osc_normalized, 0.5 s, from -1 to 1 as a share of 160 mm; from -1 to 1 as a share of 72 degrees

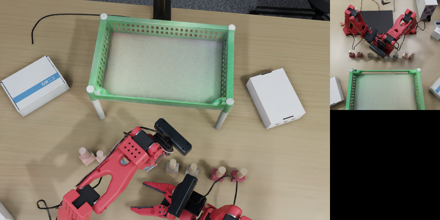R 115 46 34, 43 84 -35, 90 -44 4, 53. L 186 37 66, 2 -1 -100, -76 65 -2, 14. Camera 4 7 831, 36 1 -93, 6 -100 2

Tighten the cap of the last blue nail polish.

[0.000, 0.000, 0.000, -0.002, 0.001, 0.000, 0.06, -0.003, 0.007, -0.012, 0.004, 0.004, 0.004, 0.28]
